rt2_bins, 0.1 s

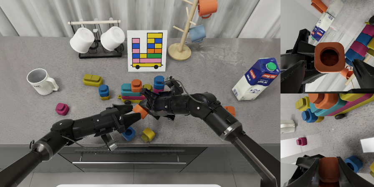R 300 -19 158, 35 64 -68, -23 -65 -73, 25. L 276 23 155, 38 -91 -16, 71 39 -58, 64. Camera -3 5 697, 55 -1 -84, 0 -100 1

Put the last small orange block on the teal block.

0 128 128 128 128 128 128 255 132 135 132 122 135 139 89
